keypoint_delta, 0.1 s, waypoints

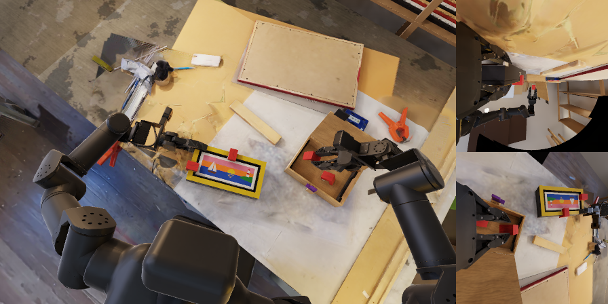R 327 840 235, -46 87 18, 34 -1 94, 29. L -80 897 279, 97 14 -21, 14 -99 -3, 57. Camera 957, 1 96 29, 100 -1 0

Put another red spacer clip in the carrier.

R505501498509500528490501472 L500499499494543502505461500
